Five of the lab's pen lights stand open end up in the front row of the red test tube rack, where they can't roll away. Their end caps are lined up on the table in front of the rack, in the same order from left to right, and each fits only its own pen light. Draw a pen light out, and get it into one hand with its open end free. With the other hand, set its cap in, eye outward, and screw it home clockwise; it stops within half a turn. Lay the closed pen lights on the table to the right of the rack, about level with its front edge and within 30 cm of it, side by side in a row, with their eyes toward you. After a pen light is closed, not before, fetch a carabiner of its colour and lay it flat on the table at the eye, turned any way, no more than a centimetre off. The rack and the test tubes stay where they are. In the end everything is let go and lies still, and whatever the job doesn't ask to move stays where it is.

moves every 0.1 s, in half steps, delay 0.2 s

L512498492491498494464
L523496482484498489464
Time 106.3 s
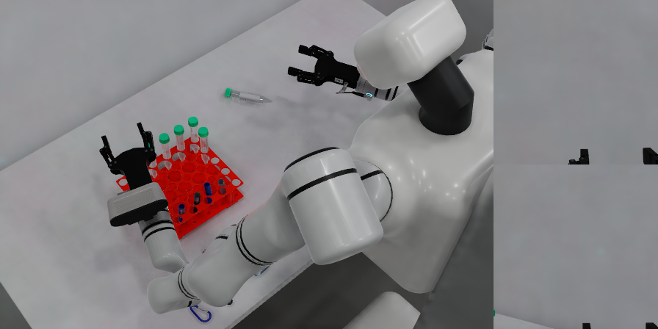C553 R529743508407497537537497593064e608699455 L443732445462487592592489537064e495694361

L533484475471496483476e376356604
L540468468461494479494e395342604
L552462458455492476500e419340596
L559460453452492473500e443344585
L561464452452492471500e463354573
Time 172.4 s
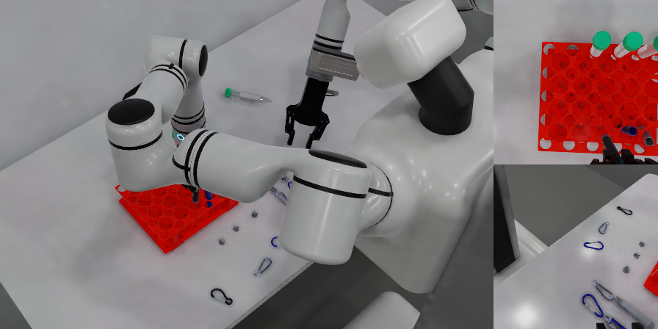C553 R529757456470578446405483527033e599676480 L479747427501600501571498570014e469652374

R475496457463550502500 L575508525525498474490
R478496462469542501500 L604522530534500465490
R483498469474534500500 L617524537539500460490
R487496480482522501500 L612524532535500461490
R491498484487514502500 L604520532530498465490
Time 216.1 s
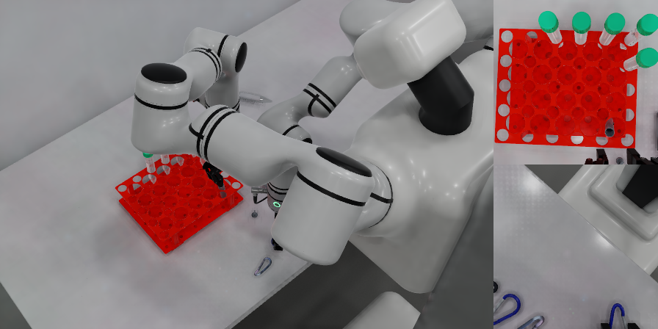C553 R520779413500600501489501401023e553668443 L492753433500600500571500570027e477648388

R497486506 L491516515
R494470509 L491520519
R505470529500510500490 L496524513
R516480547500518500490 L501528508
R539490580502528500490 L502526502
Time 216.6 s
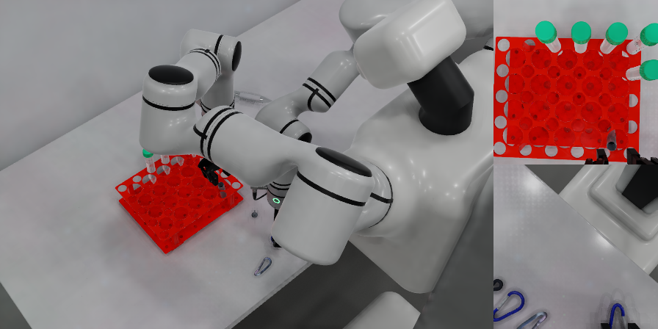C553 R521774416500600500484500401023e555666450 L490758436500600500571500570027e479651389

R552494600502538500490 L500522498
R563496614500542500490 L500516498
R565494619500546500490e591512607 L500512500
R565496617500544500490e600518592 L498510502
R564498609500542498490 L498510500
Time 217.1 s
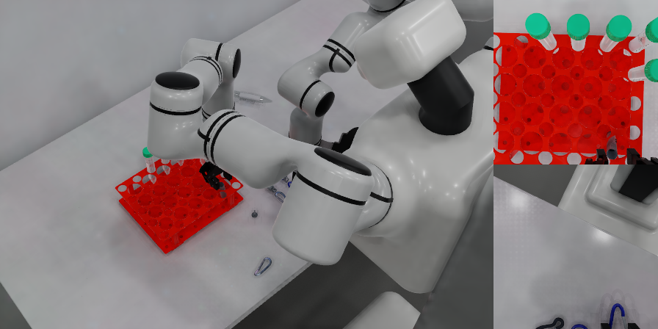C553 R533773437500600500456500410023e564664467 L490761436500600500571500570027e480654390

R554500588500534498490 L500510500
R538500572500528500490e569508536 L500510500
R518512546500518502490e548522516 L500510500
R508524534500510500490 L498510500
R497522518 L502508502
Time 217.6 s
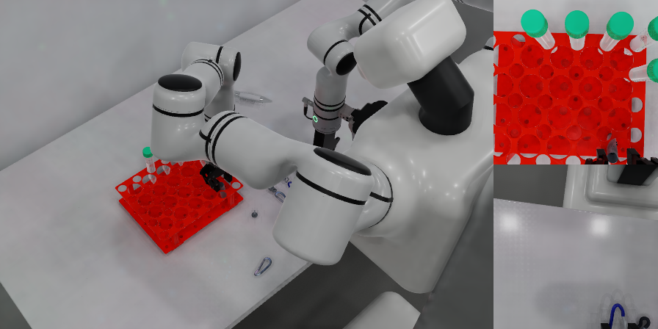C553 R544774458500600501433501426023e582666480 L490764437500600500571500570027e481656390

R492516509 L503508505
R493512503 L505506505
R493510503 L505504507
R496506501e503514492 L503502507
Re505512495 L501500504
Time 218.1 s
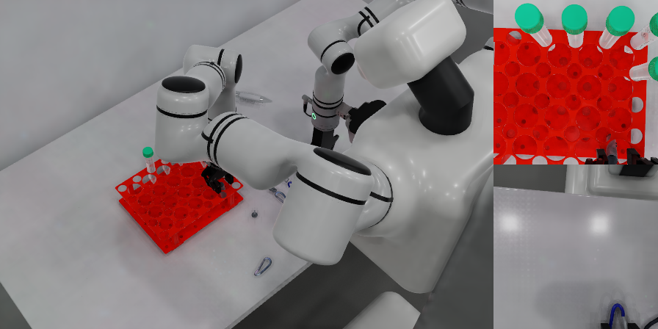C553 R542777461500600500432500427023e583669480 L491765437500600500571500570027e482657391

R504502499
hold
hold
hold
R500498500500500500514 L500500502500500500472
R500494500500500500511 L500502502500500500472
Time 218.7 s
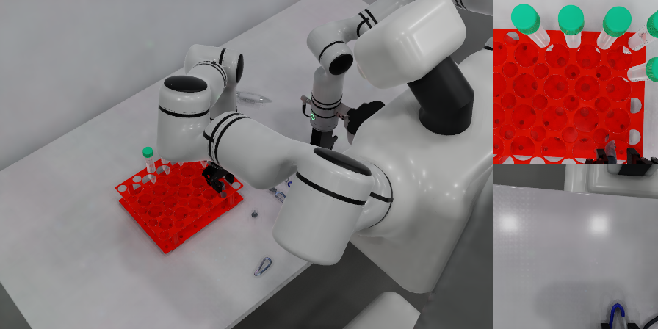C553 R542778461500600500432500427023e584670480 L491765437500600500571500570027e483657391

R500476500496506499509 L502502500500500500484
R500458502492512499500 L502502500500500500489
R494454499478534500500 L502486500500500500489
R491456494464554500500 L502470502500500500489
R481466491455568500500 L500450502
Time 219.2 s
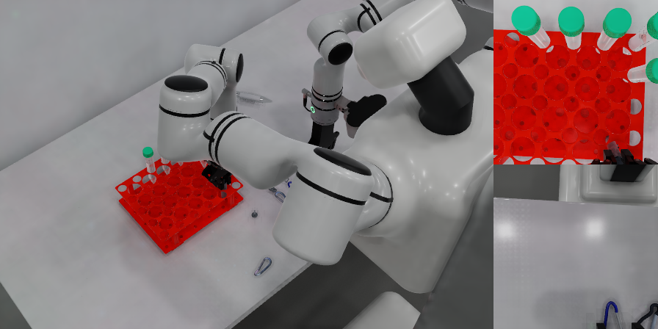C553 R542771459500600491424494435033e587668482 L492765438500600500571500570012e482656391

R471472483451572500500 L496440499
R466476476449572499500 L496432499
R464476472450570497500 L494430499
R463476467448570497500 L506444501507500495490
R461476467447570499500 L516460501512500490490
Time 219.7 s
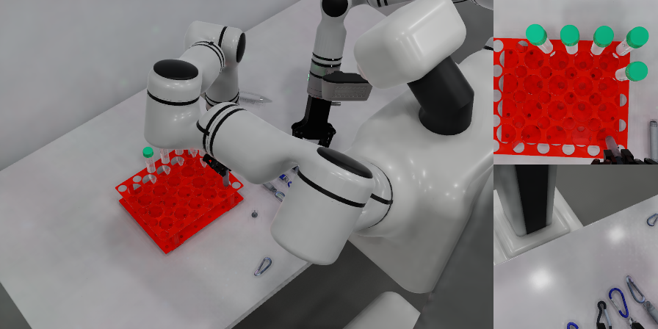C553 R534763454483588455402479497033e597672483 L492750438500600500571500570012e478649388

R465478470451568500500 L537488498522500479490
R464480472453566500500 L551508499529498471490
R470482476459554501500e555548465 L562522492533498463490
R475486479467544500500e547542463 L566526495537498462490
R483490483478530500500 L562524494532496465490
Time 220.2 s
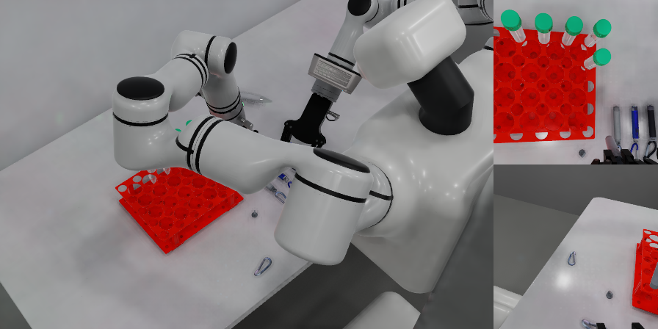C553 R524757446449563441421494561033e608681478 L506748439524594524568466564012e469651374

R488492488486520502500 L556520495528496468490
R492494497492512501500 L545510510518498479490
L542504513508496487490
L531496522505498495490
L518498513
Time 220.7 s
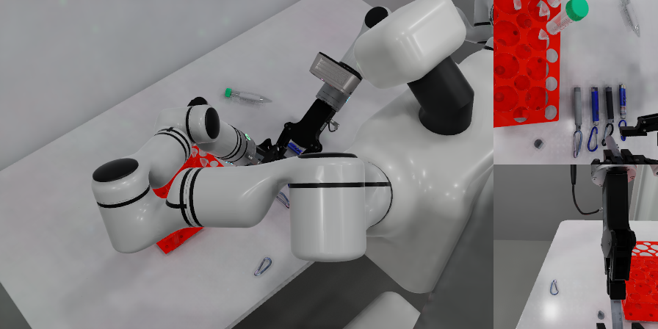C553 R522755445442558443430500571033e614686473 L517751441540582540559443558012e466662360

L512498510
L508500510
L505500505
hold
hold
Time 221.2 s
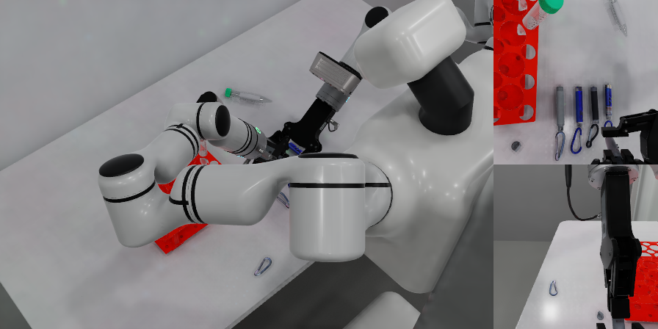C553 R522755445442558443430500571033e614686473 L521750443541581541558442557012e467663363

hold
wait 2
R500500500500500500467
R500500500500500500467
R500500500500500500479
R500500500500500500489
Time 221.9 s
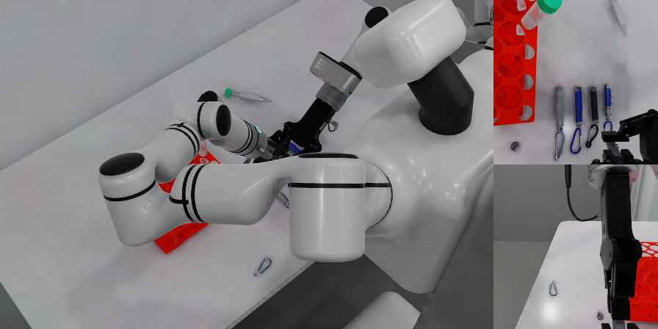C553 R522755444442558443430500571013e614686473 L521750444541581541558442557012e468663363

R500500500500500500489
R500500500500500500489
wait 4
L498500498500500500514
L496496497500500500508
L490480488498502500505
L482464485
L471478479496508510500
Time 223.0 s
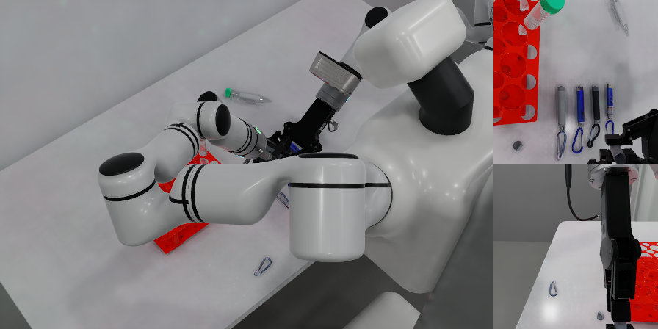C553 R521755444442558443430500571012e614686473 L521749442541582540559443557020e467661363

L466498474493514519500
L465532470484528532500
L465560468477538541500
L474576473474544546500
L482582477474546546500
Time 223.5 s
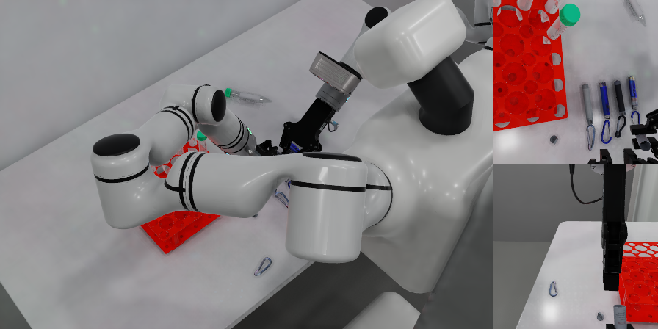C553 R521755444442558443430500571012e614686473 L511754433528593522578464551019e469656369

L491578482479540539500
L496572487482532531500
L503556494491520517500
L510544502497508506500
L507530505
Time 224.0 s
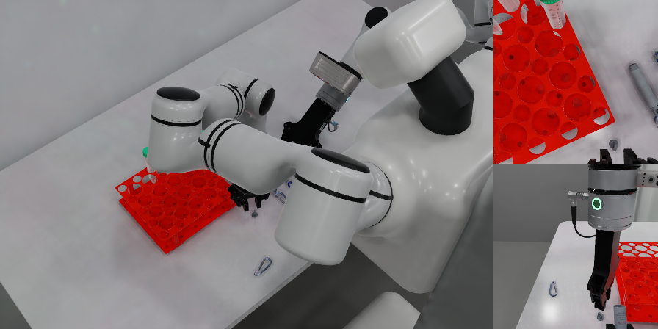C553 R521755444442558443430500571012e614686473 L506772427500600499596500528019e481660388

L508522503
L506516503
L504516503
L505510505
L505504505
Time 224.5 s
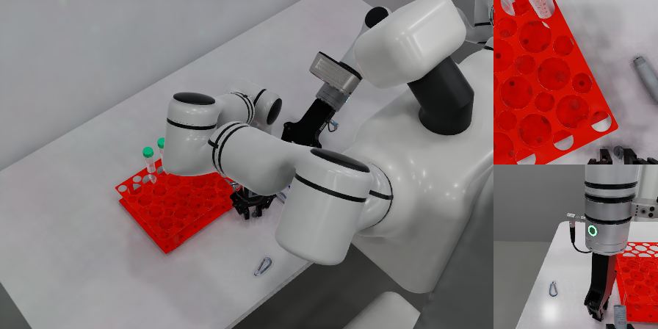C553 R521755444442558443430500571012e614686473 L506778427499600499596501528019e485664390

L505500505
L505500505
L505500505
L504500503
hold
hold
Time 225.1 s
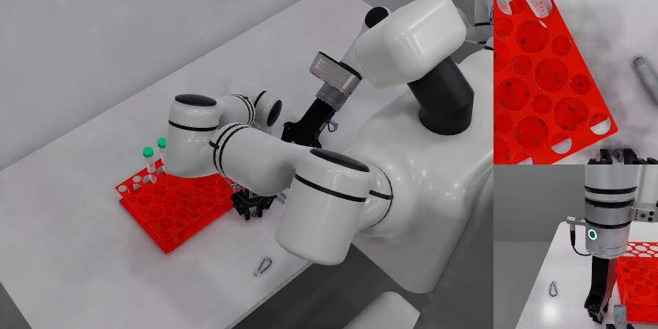C553 R521755444442558443430500571012e614686473 L506778428499600499596501528019e485664390

hold
L500500500500500500480
L500500500500500500480
L500500500500500500491
hold
hold
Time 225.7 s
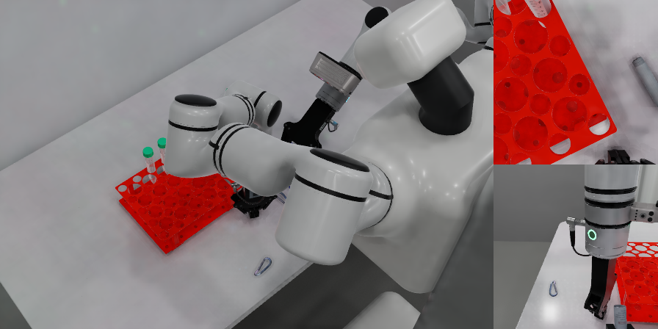C553 R521755444442558443430500571012e614686473 L507778428500600499596501528003e484664390

hold
L502484500505494493498
L502466500509486483498
L497438508517474472498
L498418514523466463498
L503406519526460458498
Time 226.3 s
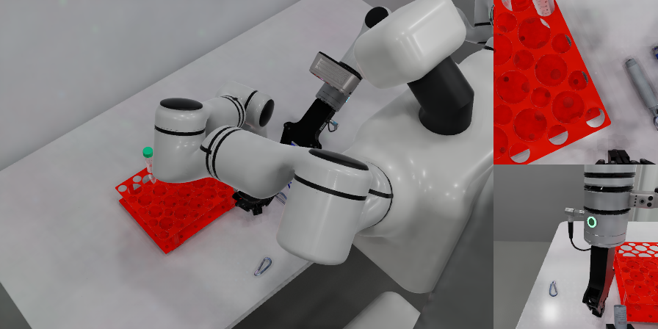C553 R521755444442558443430500571012e614686473 L509772428511599507593487535003e478662382

L504404523526456456498
L506414521523460459498
L505426519518466465498
L515448521512478476498
L520466524509486485498
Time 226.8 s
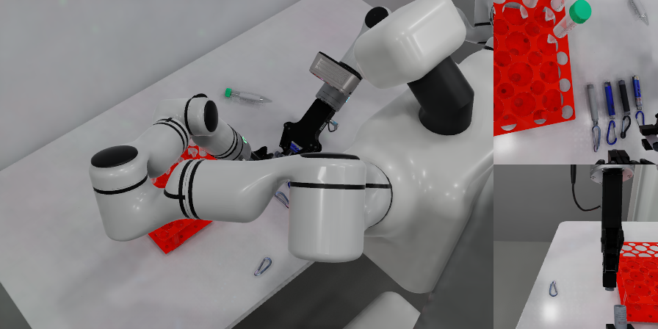C553 R521755444442558443430500571012e614686473 L513749435539585535565447555003e465658361

L523482522503494492498
L517492517
L514494515
L512496512
L507498507
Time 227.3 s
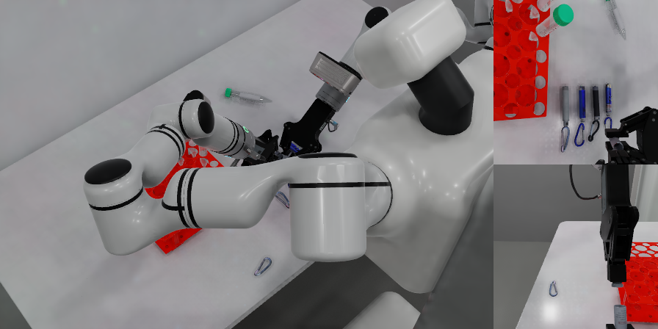C553 R521755444442558443430500571012e614686473 L517744440542581541557441557003e465658358

L504500503
hold
hold
L500500502505500497498
L502504502509500493498
L502512502505498493498
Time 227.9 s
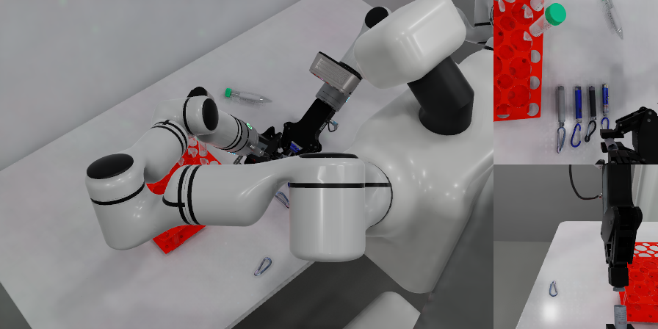C553 R521755444442558443430500571012e614686473 L518744441543580542558440555003e465659359

L505514505
L508512510
L508514510
L507512507
L505508505
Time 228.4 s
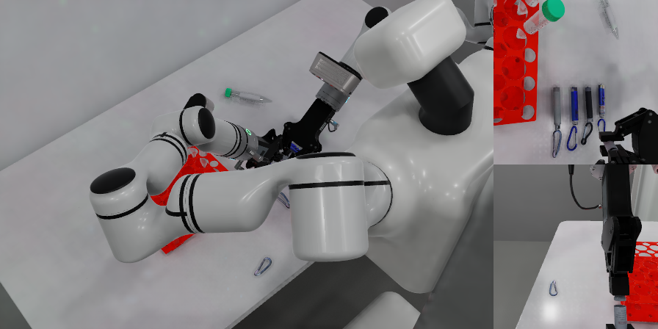C553 R522755444442558443430500571012e614686473 L519747442545578544556437554003e466663357

L503508505519536521498
R496496497 L503508505540570541498
R497496495 L506506503547582545498
R497494495 L506506501547582545498
R497494495 L508508501545580544498
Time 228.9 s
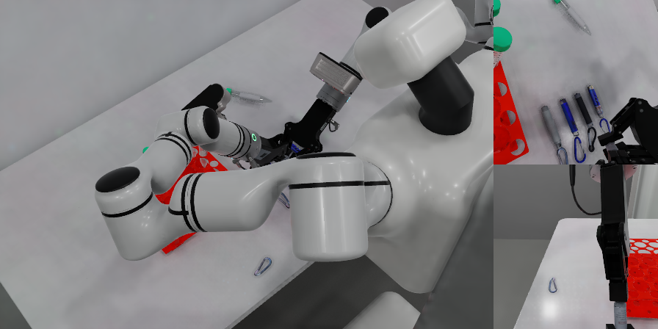C553 R522756445442559443430500572012e614686473 L520748443545578544584447508003e467665359

R497494495 L506504501545580544498
R495492493 L504504501545580544498
R495492493 L502504498545580542498
R495492493 L500504498545580542498
R495492493 L500500500500500500498
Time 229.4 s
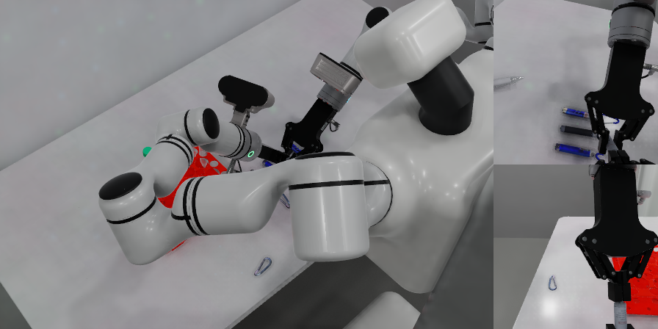C553 R522757446442559444430500572012e614686473 L520749444545578544571499430003e468667358

R495492493 L500500500500500500498
R495492493 L498500498514524513498
R495494493 L498498498505510505498
R495494495 L498498498
R497494495
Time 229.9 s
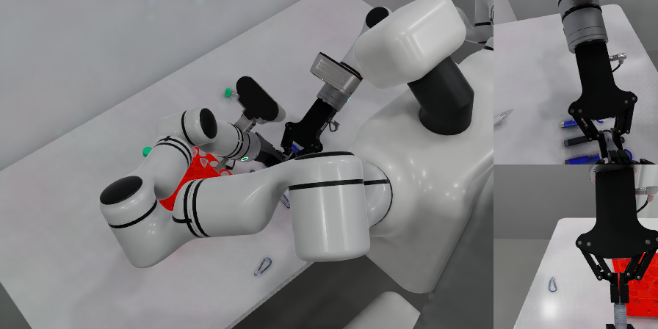C553 R522756445442559443430500572013e614686473 L520749443545578544559510420003e468668358

R497496495
R499496496
R499496496
R500500498 L498498498500500500526
R502502500 L497494495500500500526
R507508509508488499490 L492482490496494497520
R506512523518478499490 L489474482493490495505
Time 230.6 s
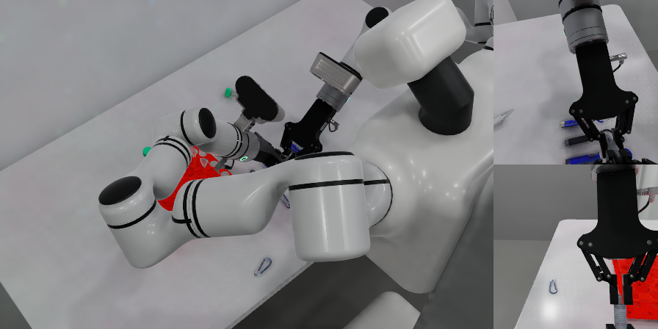C553 R522756444443558442429500571013e611685474 L519748444545577545559511420022e468666357

R519526544535460498490 L470478473485480495500
R532536560545446496490 L457486466475468494500
R532534571553438497490 L443496456462456495500
R532534573555434497490 L434504448454446496500
R534534575557434498490 L428506445455440500500
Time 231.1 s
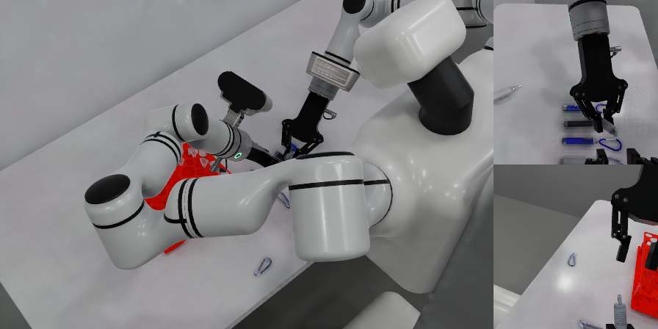C553 R526759451464573441408483535013e600678479 L513744436540583540578491438027e465659354

R533532577557434498490 L426506445455436500500
R533530577557432498490 L427506443459436503500
R531528578557432498490 L426506445461432505500
R526526575555436499490 L429506443462432510500
R524524573551438501490 L428504445465430512500
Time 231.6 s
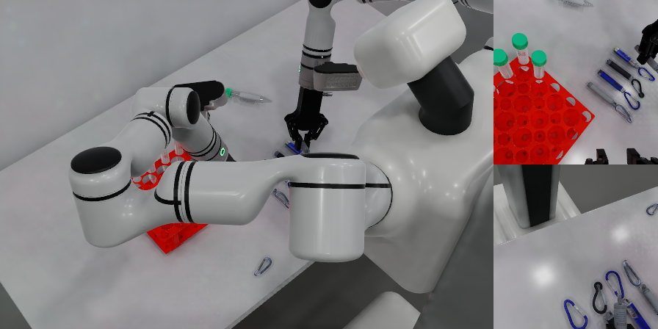C553 R535767466496596473409485461012e587669482 L493746420520596520597478509027e462647356

R519524564542450501490 L432502450471436513500
R514526557534460502490 L439502453475442514500
R507532540520480501490 L450504463482452513500
R501538527510494500490 L458502470486462512500
R501532518506500501490 L469500478488474508500
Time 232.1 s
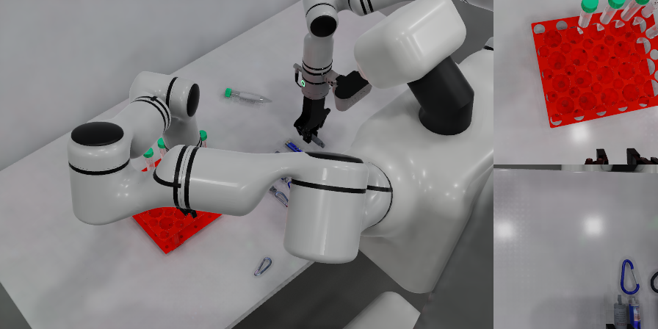C553 R538772475500600498429498430012e585667481 L480747409505600505580493559027e462642358

R503524519e504520490 L478500486493482505500
R503518521 L491500494498490502500
R503518519 L497500495
R503512519 L498500498
R501506518
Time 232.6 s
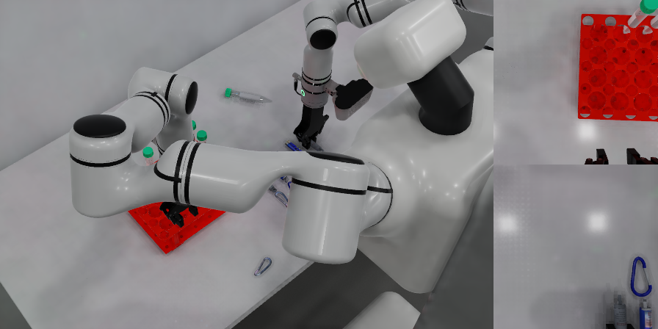C553 R538778475500600498429499430012e584671479 L476748406500600501571499570027e463641359

R503502521
R503502521
R503502521
R503502521
R501502516
R502502513
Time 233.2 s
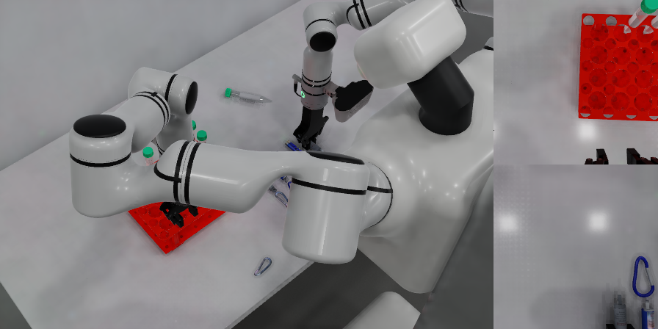C553 R538779476500600499429499430012e584671479 L476748406500600501571499570027e463641359

R501500506
hold
hold
hold
hold
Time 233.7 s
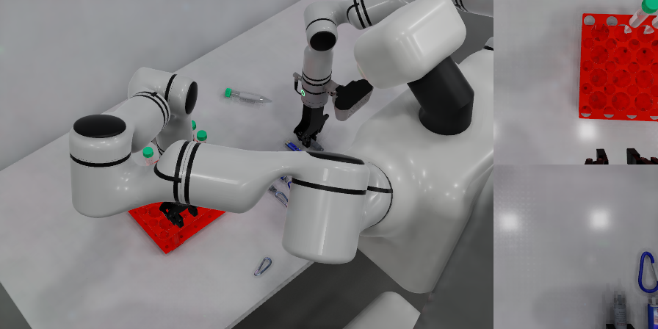C553 R538779477500600500429500430012e585671479 L476748406500600500571499570027e463641359

R500498500500498500518
R500494500500498500518
R500476500500500500515
R500460498
R494458487500508500500
R490464474498514500500
R480480442496528499500
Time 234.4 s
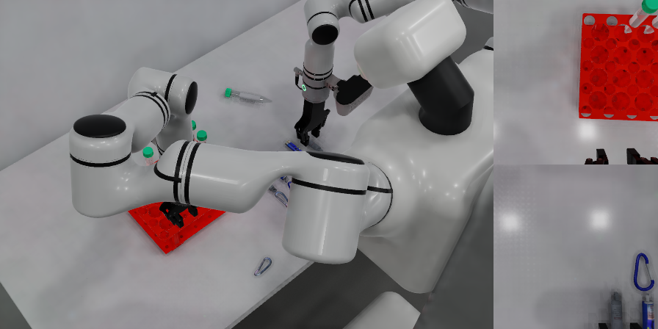C553 R538773477500600500427500432029e584669480 L476748406500600500571500570027e463641359

R474492418494542499500
R465498384490548500500
R461498374490556500500
R460498367490558500500
R460498365490556498500
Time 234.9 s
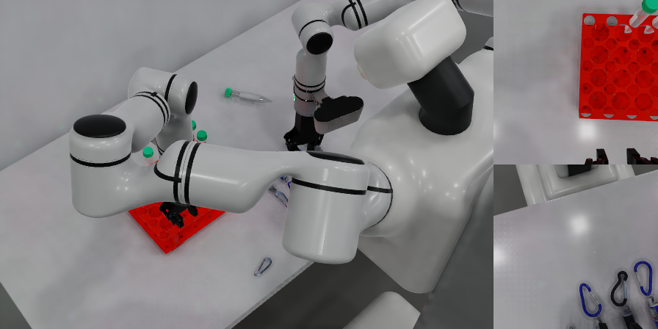C553 R532770456500600495405498469029e579671476 L476748406500600500571500570027e463641359

R462498366490556498500
R460498365492558501500e463534435
R465498374492556501500
R468498379490550500500
R476498403492540499500
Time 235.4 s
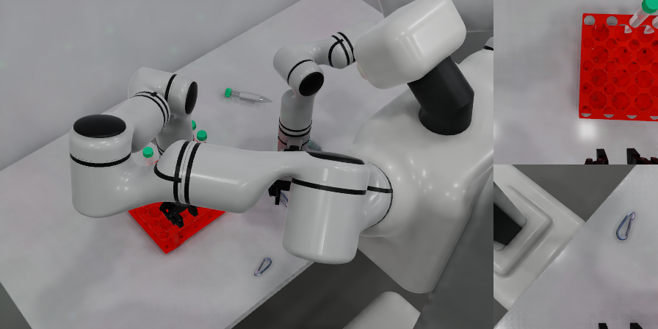C553 R521769422495599489404498530029e569678461 L476748406500600500571500570027e463641359

R479498419494534499500
R486498443496524499500e472486473
R491500460498514500500e474478485
R493500485
R496500497
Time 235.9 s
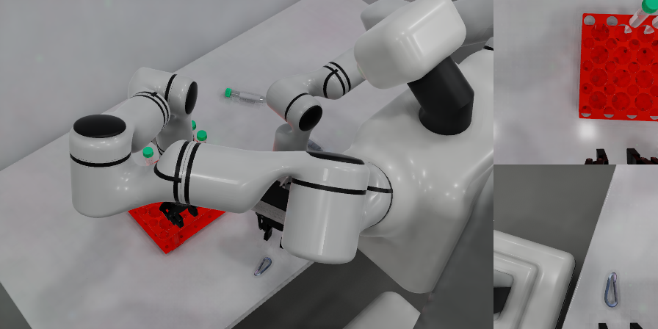C553 R517769407492599487414500552029e564679452 L476748406500600500571500570027e463641359

R503500496
R503500496
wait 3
R491504480
R483508467498498500500
R481516460
R483524467500498500500e459456469
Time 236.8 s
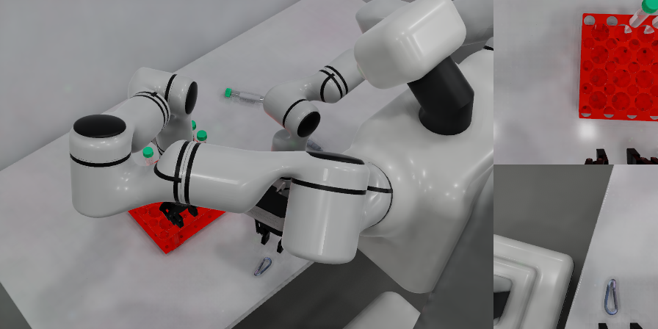C553 R515770403493599486414501552029e560676449 L476748406500600500571500570027e463641359

R487526483
R488522500
R495520505
R498514502
R496512499
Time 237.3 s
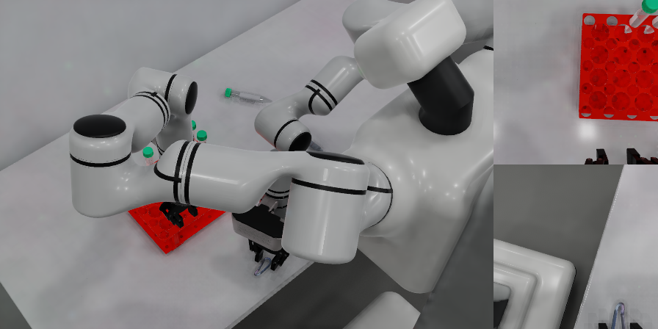C553 R513776399493599486414501551029e554671444 L476748406500600500571500570027e463641359

R498512500
R496506501
R496502501
hold
hold
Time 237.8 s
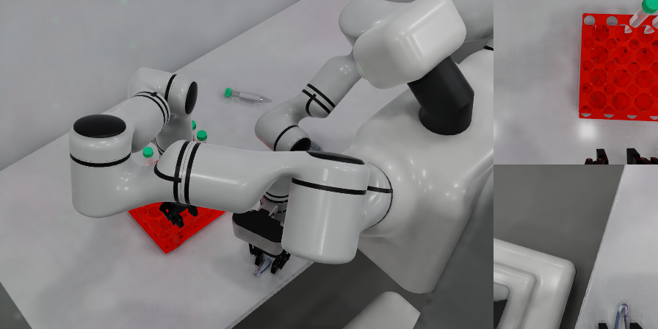C553 R513778399493599486414501551029e552668442 L476748406500600500571500570027e463641359

hold
hold
R500502502500500500472
R500504502500500500472
R500504500500500500483
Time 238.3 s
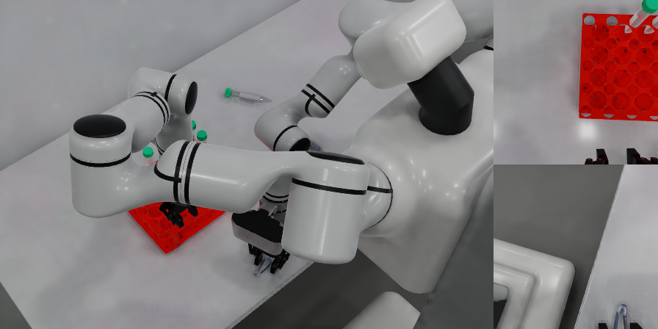C553 R513778399492599486414500551018e552667441 L476748406500600500571500570027e463641359

R500502500500498500484
R500502500500498500484
R502502500500500500484
R499486506
R496468511
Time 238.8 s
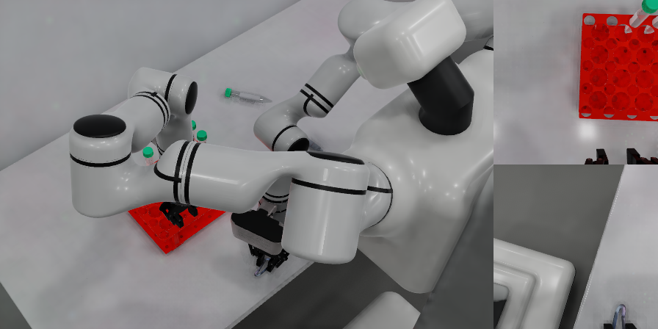C553 R513778399493599486414501550017e552666442 L476748406500600500571500570027e463641359

R508470536500484500490e510490550
R523480557500472500490e523500569
R551494590502460500490
R564496609500446500490
R574498626500440498490
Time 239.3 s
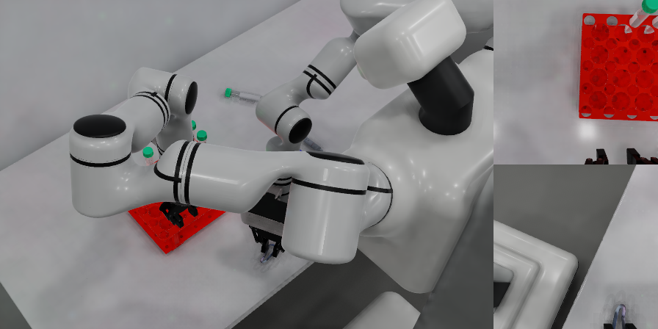C553 R520773411496599484403500525017e557664456 L476748406500600500571500570027e463641359

R575498631500440500490e579510597
R579498629500440498490e587514586
R583500630500442498490
R578498623500442498490
R577498621502444498490
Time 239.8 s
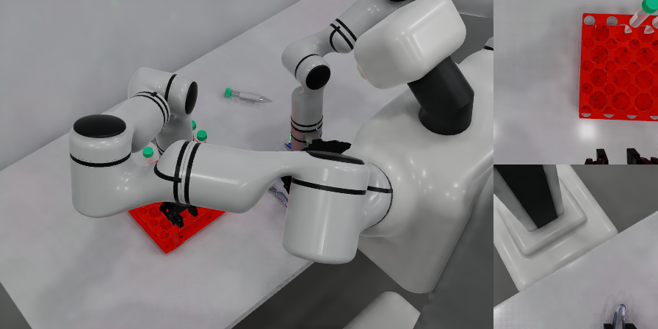C553 R536773439504599484405499470017e571664474 L476748406500600500571500570027e463641359

R565498603502454498490e565502538
R556498587500462498490e560510527
R533512556498478500490
R515522543500490500490
R498522522
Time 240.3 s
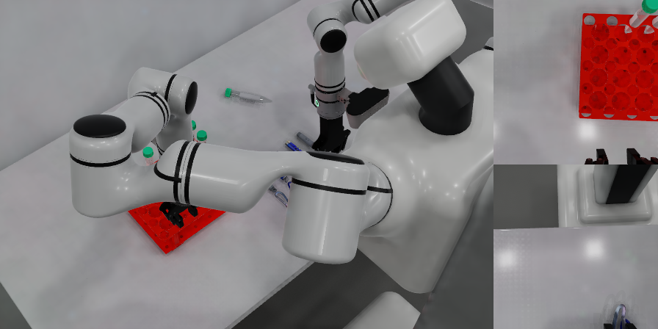C553 R551773463511599488425500434017e583664482 L476748406500600500571500570027e463641359

R494518509
R493514503
R493512503
R496508501
hold
